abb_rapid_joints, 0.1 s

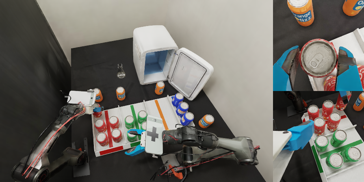R joints 63 51 -57 2 46 135, 39 13 252, 13 78 -61, 99 -16 1, 88. L joints 56 61 -47 6 50 125, 295 243 136, 52 -6 -85, -14 -99 -1, 58. Camera -131 -11 971, 56 -2 -83, -1 -100 2
T_ROB_R: MoveAbsJ [62.7,50.9,-56.9,2.1,45.8,135.3], vmax, fine, tool0;
T_ROB_R: g_MoveTo 88.1;
T_ROB_L: MoveAbsJ [55.8,61.3,-47.2,6.3,50.2,125.2], vmax, fine, tool0;
T_ROB_L: g_MoveTo 58.2;

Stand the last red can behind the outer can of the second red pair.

T_ROB_R: MoveAbsJ [68.7,49.0,-56.6,1.0,47.8,136.1], vmax, fine, tool0;
T_ROB_R: g_MoveTo 88.7;
T_ROB_L: MoveAbsJ [52.5,61.8,-40.7,8.5,44.5,121.4], vmax, fine, tool0;
T_ROB_L: g_MoveTo 27.8;
